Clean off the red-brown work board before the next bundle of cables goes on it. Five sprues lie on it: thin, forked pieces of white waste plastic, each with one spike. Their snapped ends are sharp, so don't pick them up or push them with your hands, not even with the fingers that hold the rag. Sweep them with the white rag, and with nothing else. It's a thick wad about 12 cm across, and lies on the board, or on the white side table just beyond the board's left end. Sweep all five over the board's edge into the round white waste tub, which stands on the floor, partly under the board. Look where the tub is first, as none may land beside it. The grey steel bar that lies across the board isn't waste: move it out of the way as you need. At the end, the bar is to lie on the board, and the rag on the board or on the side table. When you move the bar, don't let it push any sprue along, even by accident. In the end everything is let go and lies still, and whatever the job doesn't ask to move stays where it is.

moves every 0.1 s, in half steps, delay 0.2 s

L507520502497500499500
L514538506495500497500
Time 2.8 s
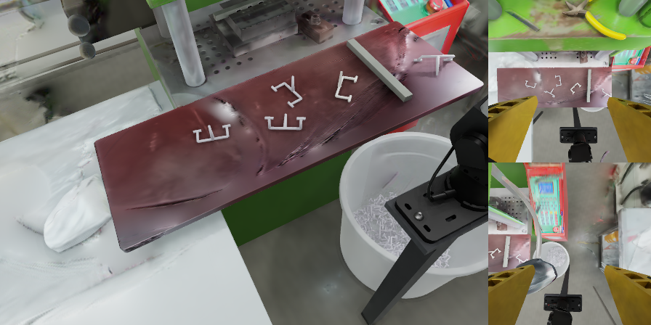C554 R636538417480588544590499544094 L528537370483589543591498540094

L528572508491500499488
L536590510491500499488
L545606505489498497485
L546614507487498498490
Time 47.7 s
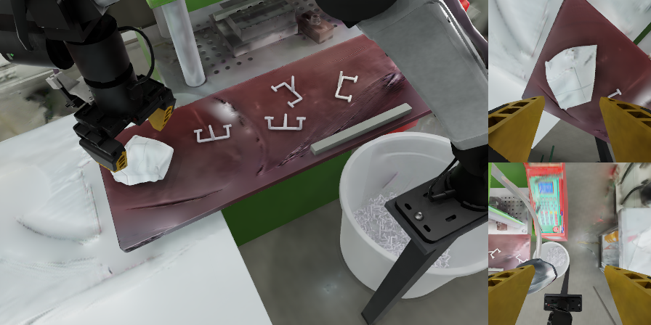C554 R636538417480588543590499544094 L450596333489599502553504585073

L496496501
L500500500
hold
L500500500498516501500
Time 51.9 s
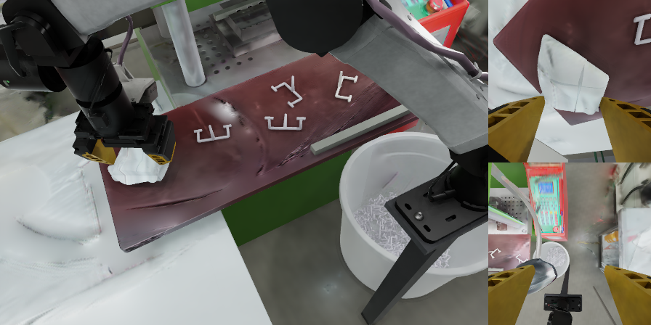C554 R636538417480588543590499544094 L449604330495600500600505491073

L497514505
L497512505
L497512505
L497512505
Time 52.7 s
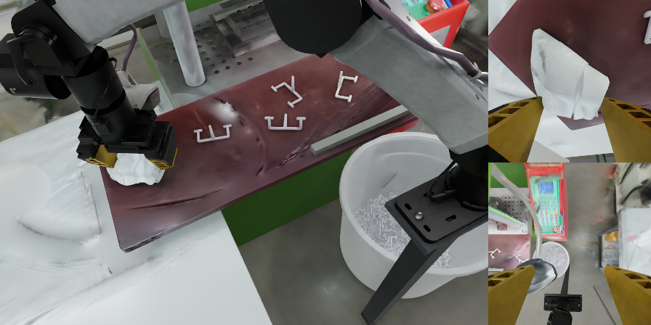C554 R636538417480588543590499544094 L449606330495600500599505490073

L501506502
L500506500
L500504500
hold
L502502499499500498460
L502502499499500498460
L502502499499500498460
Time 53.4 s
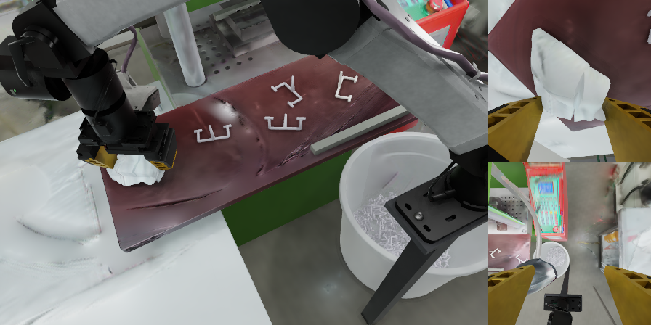C554 R636538417480588543590499544094 L449606330495600501599505490070

L502502499499500498460
L502502499499500498460
hold
hold
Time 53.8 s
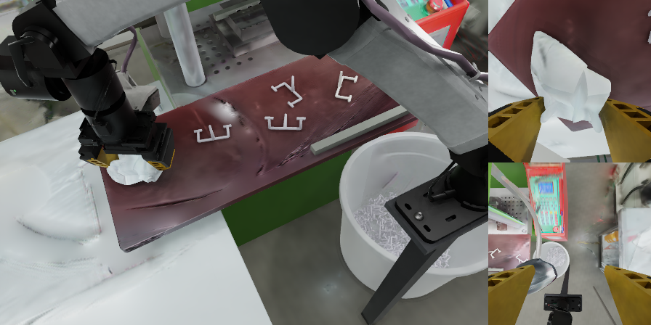C554 R636538417480588543590499544094 L449606330495600501599505490067

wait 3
L502480499
L502458499
L498430501
L491406499502500506490
L486402494512494513490
L488410489522490516490
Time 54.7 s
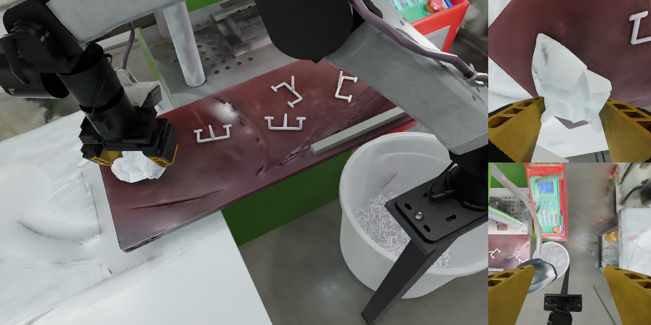C554 R636538417480588543590499544094 L451602330501600500599499490066

L500424479533484513490
L506424467542480514460
L511424467547478517465
L511424474550478518471
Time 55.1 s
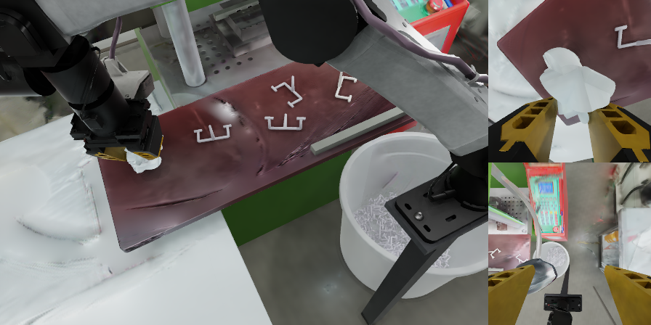C554 R636538417480588543590499544094 L451599328501599511600499495032

L511420480551478518472
L509418482554480519472
L509418482554478519490
L509418482552478519490
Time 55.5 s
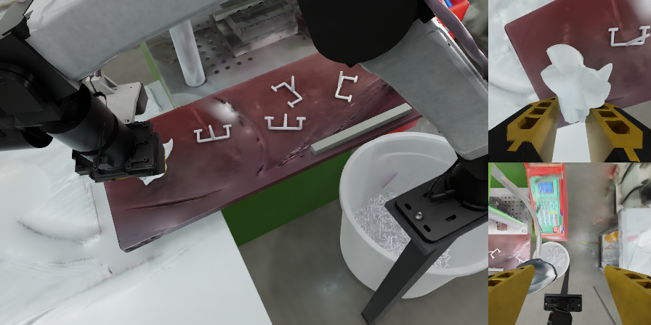C554 R636538417480588543590499544094 L454599321498594533600499509028

L507418487546482519490
L503418491542484521490
L497420497529490520490
L494424500516494518490
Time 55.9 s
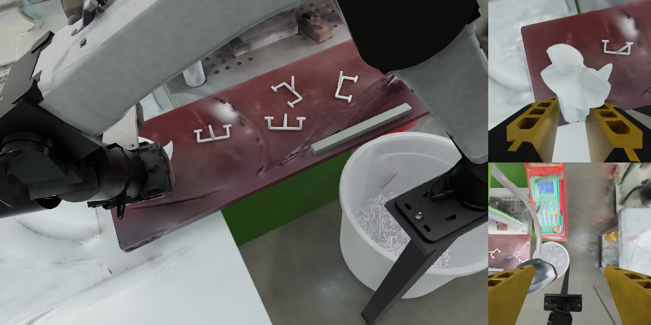C554 R636538417480588543590499544094 L457598317491584554598497520028

L490426503508498519490
L492430500503498518490
L493430498502498518490
L492432496502498518490
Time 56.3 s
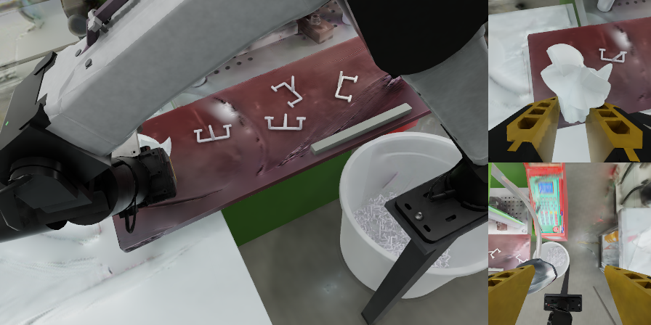C554 R636538417480588543590499544094 L457597317489578561597495523028

L492440496501498516490
L494458495499498511490
L497480497
L499494498
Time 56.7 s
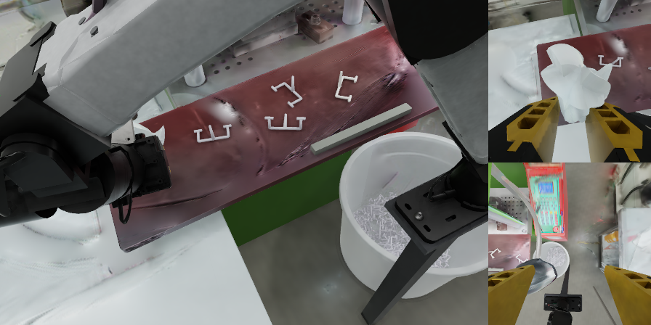C554 R636538417480588543590499544094 L456589317483577562597502524028

hold
hold
hold
hold
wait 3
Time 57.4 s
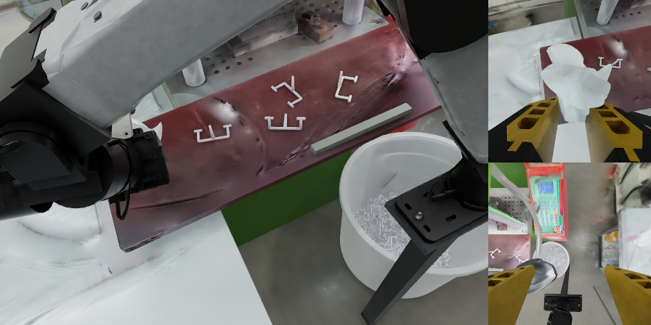C554 R636538417480588543590499544094 L456588317483577562597503524028

hold
L500520500
L500538500
L502554508
L503560516496500493490
L500558527493500490490
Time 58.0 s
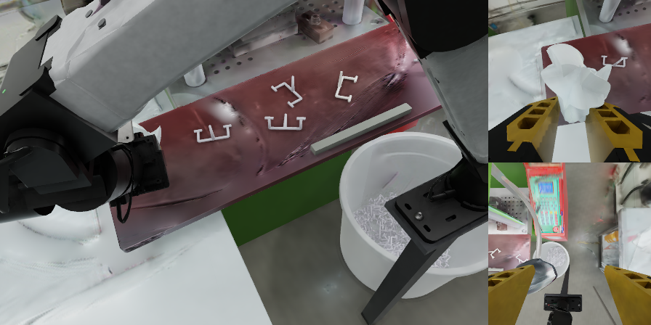C554 R636538417480588543590499544094 L455590316480577561597506524028

L499558536490500488490
L500560548489502485490
L503566549488502483490
L501570544488500483490
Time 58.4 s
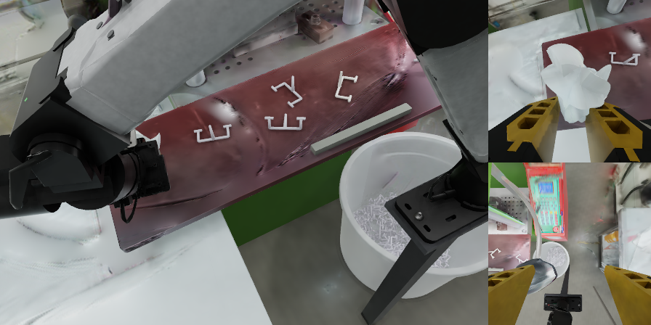C554 R636538417480588543590499544094 L454594318478578558597508525028

L500574540488500481490
L506568527490498482490
L506558519493500485490
L505544511496500489490
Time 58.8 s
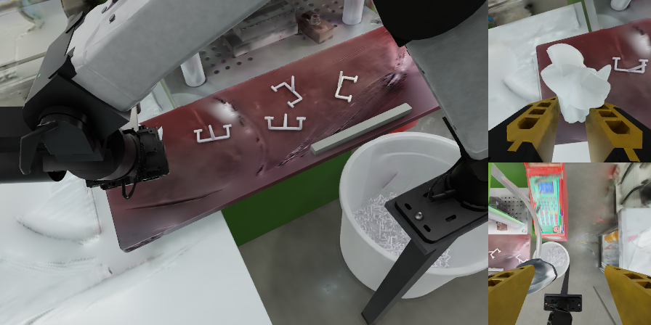C554 R636538417480588543590499544094 L452599325481582554597507524028

L509544510498502488490
L507544510498502488490
L508544512498502488490
L507536510499502490490
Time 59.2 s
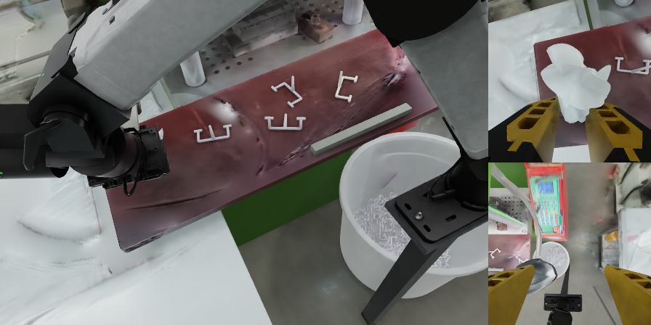C554 R636538417480588543590499544094 L452599325481583553597506525028

L502518508
L501504504
L501502502
L499502503500500500527
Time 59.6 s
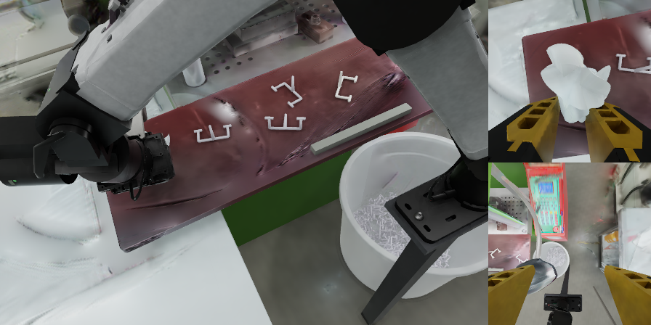C554 R636538417480588543590499544094 L453604326485584552597502524028

L498502501500500500527
L500502500500500500521
hold
L497494499
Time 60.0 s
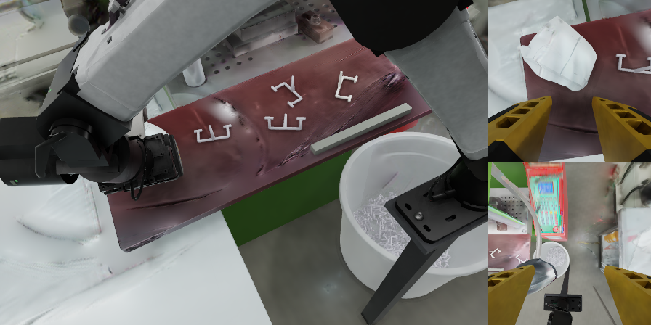C554 R636538417480588543590499544094 L453605327486584552597501524054

L497494499
L497494499499500503520
L497494499499500503520
L497494499501500502510
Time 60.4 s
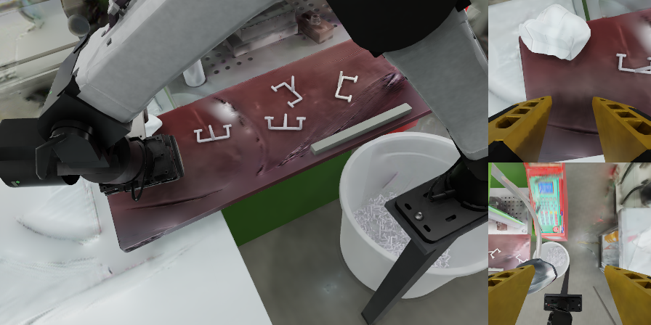C554 R636538417480588543590499544094 L453605326486584552597501524064

L497494499
L498494501
L498494501
L501480491
L504464480
L504448474
L500434466500502506500
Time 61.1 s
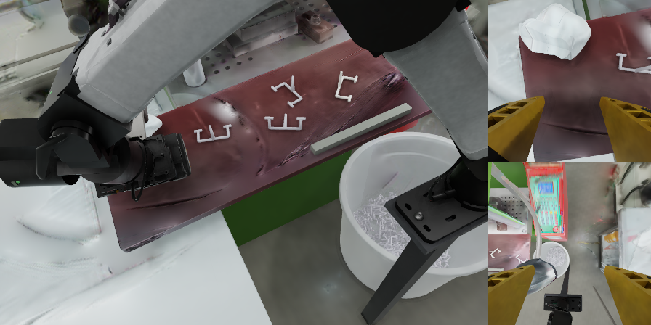C554 R636538417480588543590499544094 L454605326487584552597500524074

L494426462497500509505
L493422464493498513505
L490432480482492510500
L489446493473486506500
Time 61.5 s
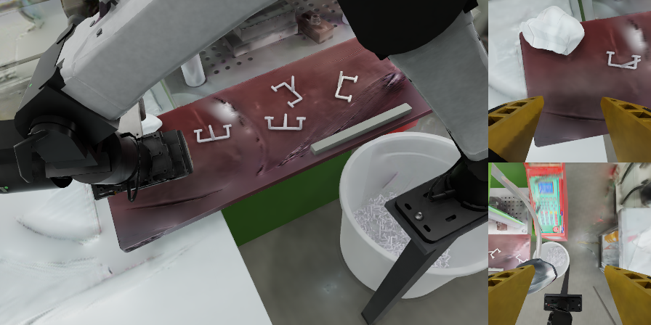C554 R636538417480588543590499544094 L455600323489585552597497525078

L488460502466478500500
L491468511463476497500
L491468511461474495500
L492468507459470496500
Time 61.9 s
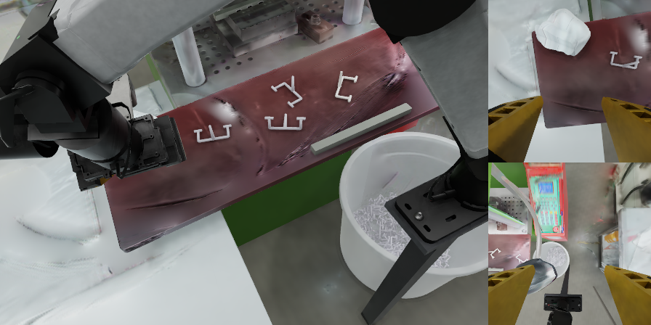C554 R636538417480588543590499544094 L453595324486591539595502531079

L488468502460470498500
L488472502460468498500
L489478499461470497500
L489490497463472495500
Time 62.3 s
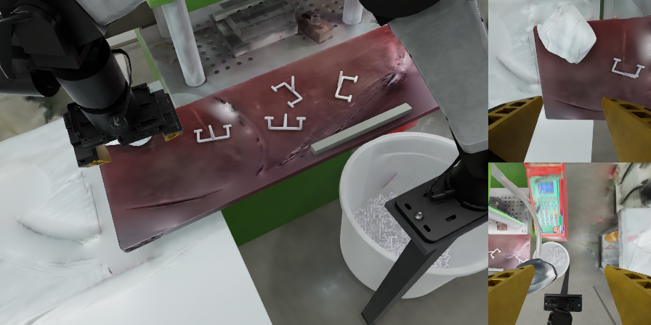C554 R636538417480588543590499544094 L453591328486597522592505539079

L493506492473478494500
L495518485482484495500
L499516484488490495500
L500512487492494496500
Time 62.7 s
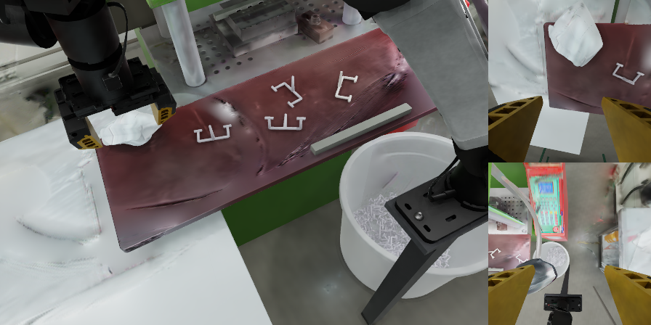C554 R636538417480588543590499544094 L451588331485599506587510548079

L501512489492496496500
L501512491494498495500
L502510493
L499506496
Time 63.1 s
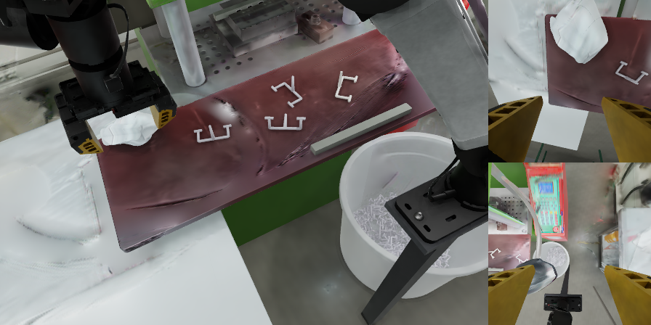C554 R636538417480588543590499544094 L451588330486599503586511550079

hold
hold
hold
hold
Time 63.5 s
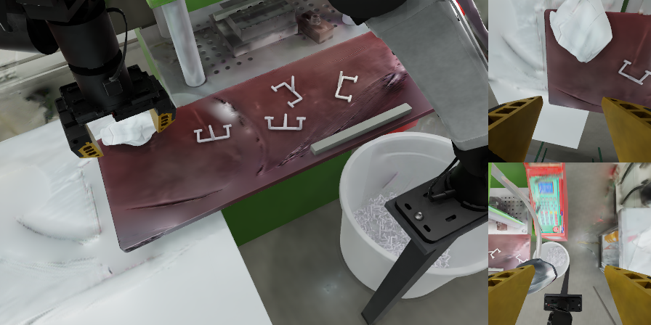C554 R636538417480588543590499544094 L451589329486599502586511550079

hold
L495502510503486501500
L490502522507472502500
L486504536511454503500
L481504548514444504500
L479504553516436505496
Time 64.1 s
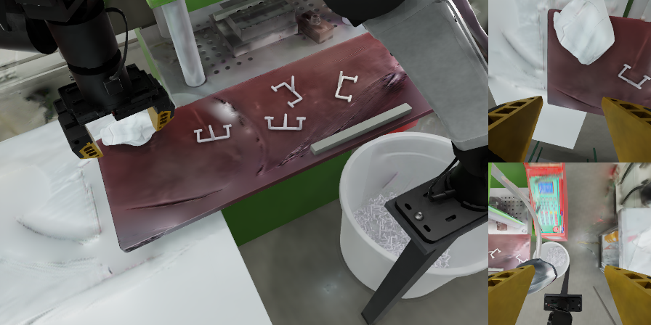C554 R636538417480588543590499544094 L450590330486599502582510557079

L475504554519430507500
L472502553519428507495
L470502553521426506500
L473502548519434507500
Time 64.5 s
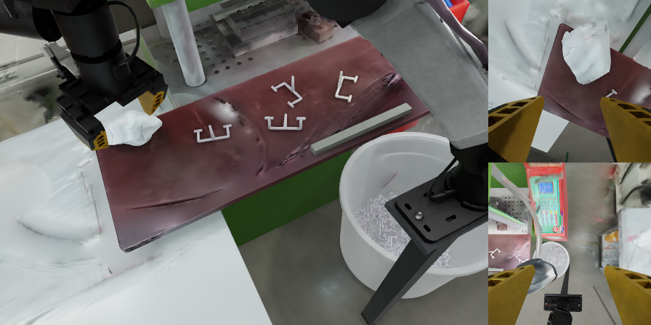C554 R636538417480588543590499544094 L447591338483599503561508579075

L478502543517440507500
L485500528512458505500
L489498518508474504500
L492498509505486503500
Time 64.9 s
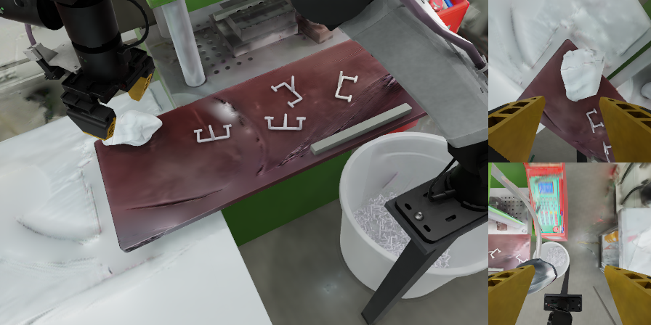C554 R636538417480588543590499544094 L443591344480598504534503594073

L494500506503494503500
L494500508
L494500508
L498500507
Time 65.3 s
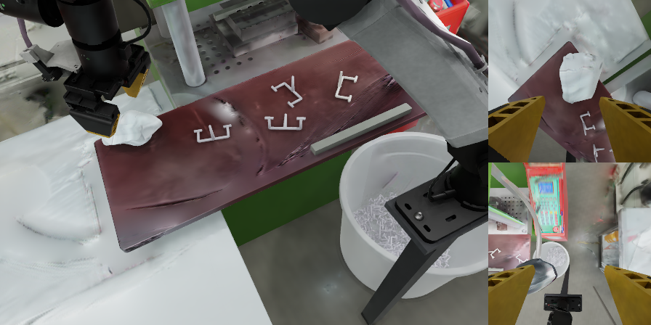C554 R636538417480588543590499544094 L442591345479598505526501597073

L497500505
hold
hold
hold
